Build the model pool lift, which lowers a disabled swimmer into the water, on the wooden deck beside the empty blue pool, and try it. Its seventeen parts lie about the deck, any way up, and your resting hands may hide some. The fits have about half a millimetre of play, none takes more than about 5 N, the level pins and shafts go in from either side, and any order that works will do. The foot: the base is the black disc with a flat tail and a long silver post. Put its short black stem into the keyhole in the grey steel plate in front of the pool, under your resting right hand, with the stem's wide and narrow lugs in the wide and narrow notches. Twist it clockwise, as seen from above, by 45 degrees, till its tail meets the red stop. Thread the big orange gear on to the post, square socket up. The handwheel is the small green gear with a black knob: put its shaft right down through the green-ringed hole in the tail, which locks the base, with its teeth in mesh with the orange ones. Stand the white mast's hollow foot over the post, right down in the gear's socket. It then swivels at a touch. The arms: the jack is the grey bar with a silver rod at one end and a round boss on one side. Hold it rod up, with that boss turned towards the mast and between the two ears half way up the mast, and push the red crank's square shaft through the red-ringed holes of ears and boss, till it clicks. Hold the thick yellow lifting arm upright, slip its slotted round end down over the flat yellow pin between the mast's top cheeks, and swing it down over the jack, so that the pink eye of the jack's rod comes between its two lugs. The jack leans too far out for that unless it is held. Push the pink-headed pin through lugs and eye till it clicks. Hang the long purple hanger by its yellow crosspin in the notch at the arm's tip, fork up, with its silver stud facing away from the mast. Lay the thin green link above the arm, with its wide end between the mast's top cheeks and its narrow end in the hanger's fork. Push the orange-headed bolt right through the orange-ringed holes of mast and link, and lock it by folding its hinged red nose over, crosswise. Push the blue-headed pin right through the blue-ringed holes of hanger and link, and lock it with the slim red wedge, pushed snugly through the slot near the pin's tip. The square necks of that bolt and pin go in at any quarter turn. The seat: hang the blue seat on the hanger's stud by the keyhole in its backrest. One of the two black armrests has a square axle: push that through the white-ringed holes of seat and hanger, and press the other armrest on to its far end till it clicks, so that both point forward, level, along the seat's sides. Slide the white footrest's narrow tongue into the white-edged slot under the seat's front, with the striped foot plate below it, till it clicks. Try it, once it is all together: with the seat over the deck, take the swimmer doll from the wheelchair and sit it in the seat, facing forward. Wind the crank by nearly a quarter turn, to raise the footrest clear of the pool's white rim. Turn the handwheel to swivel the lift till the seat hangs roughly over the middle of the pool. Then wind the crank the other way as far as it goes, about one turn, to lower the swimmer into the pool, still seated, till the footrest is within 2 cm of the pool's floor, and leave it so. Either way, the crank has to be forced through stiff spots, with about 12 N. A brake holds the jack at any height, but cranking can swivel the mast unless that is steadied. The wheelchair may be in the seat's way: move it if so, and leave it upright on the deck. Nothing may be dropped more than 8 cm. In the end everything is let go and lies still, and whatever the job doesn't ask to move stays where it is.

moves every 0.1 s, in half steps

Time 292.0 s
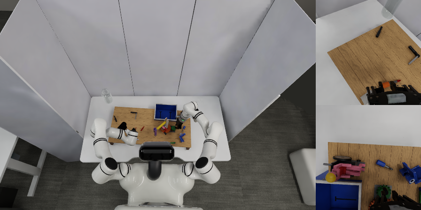C561 R541842389482598499504500400021e581753344 L451845375484589542564478573025e418746342

L499500499504538507500e466520475
L496500498504536507500e459526467
L493502493504534507500
L496500496504536507500
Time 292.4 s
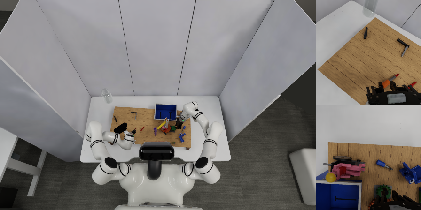C561 R541842389482598499504500400021e581753344 L451846375491587548583480552025e411748338

L499500499504536507500e466506475
L499500499504536507500e462512467
L496502493504534504500
L496500496504536507500
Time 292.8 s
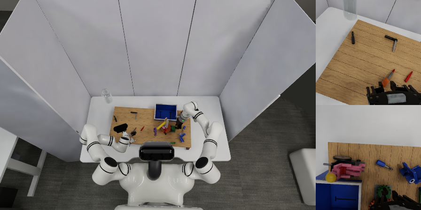C561 R541842389482598499504500400021e581753344 L451846374500586552595484527025e405748333

L496500496505538509500
L500500497504538507500e464498468
L499500496504536507500e462502462
L495502494503532506500
